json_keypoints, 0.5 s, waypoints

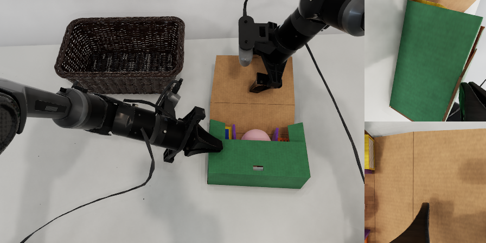R 443 -129 85, 15 32 -94, 99 -8 13, 80. L 270 -30 78, -6 -88 -47, 22 -47 85, 0. Camera 6 11 625, 50 4 -86, -1 -100 -5
{"right": {"points": [425.1, -167.5, 197.4, 393.0, -125.2, 78.6, 492.2, -133.5, 91.2]}, "left": {"points": [277.0, 75.5, 134.4, 271.9, -35.1, 86.9, 267.4, -25.7, 69.8]}}

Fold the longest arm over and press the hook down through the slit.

{"right": {"points": [352.4, -163.0, 241.3, 332.4, -121.9, 119.5, 429.8, -129.9, 142.2]}, "left": {"points": [277.4, 75.8, 131.7, 271.4, -33.3, 81.0, 266.8, -23.4, 64.2]}}
